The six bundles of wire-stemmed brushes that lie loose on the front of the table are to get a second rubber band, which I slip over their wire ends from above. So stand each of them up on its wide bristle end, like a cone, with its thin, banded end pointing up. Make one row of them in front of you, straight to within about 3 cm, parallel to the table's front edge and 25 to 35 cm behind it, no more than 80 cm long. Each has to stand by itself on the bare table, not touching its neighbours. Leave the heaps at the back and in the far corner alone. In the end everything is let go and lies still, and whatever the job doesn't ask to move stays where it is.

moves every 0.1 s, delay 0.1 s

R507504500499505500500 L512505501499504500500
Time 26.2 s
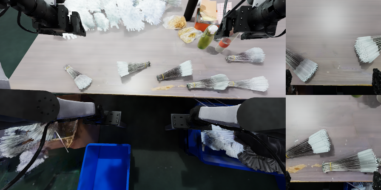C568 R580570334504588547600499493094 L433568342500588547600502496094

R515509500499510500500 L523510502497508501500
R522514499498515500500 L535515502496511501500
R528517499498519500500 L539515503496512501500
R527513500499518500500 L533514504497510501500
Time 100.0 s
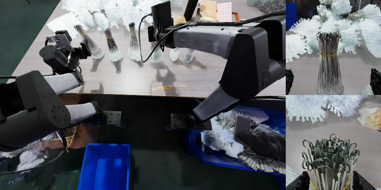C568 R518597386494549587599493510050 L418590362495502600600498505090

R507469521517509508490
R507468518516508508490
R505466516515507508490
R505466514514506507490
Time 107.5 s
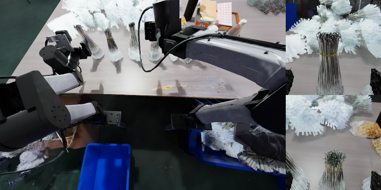C568 R519579367497536593600497504089 L418590362495502600600498505090

R508489488502503502500
R507490491501503502500
R506492492501503502500
R506492493501503502500
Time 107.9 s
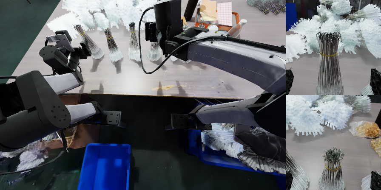C568 R519579366497536593600497504089 L418590362495502600600498505090

R506491493501503502500
R506492494501502502500
R504494496
R502498498
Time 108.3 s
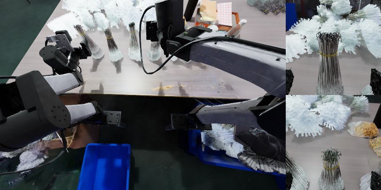C568 R521576365498535594600499502089 L418590362495502600600498505090

hold
hold
hold
hold
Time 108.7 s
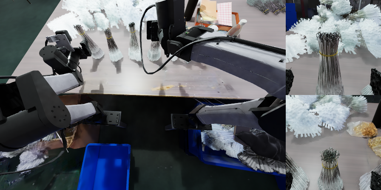C568 R521576365499535594600499502089 L418590362495502600600498505090

hold
hold
hold
hold
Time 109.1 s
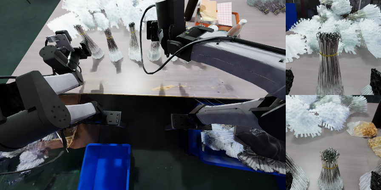C568 R521576365499535594600499502089 L418590362495502600600498505090

hold
hold
hold
hold
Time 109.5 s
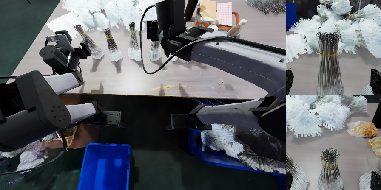C568 R521576365499535594600499502089 L418590362495502600600498505090

hold
hold
hold
hold
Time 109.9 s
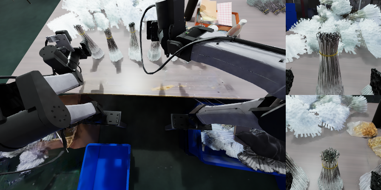C568 R521576365499535594600499502089 L418590362495502600600498505090

done
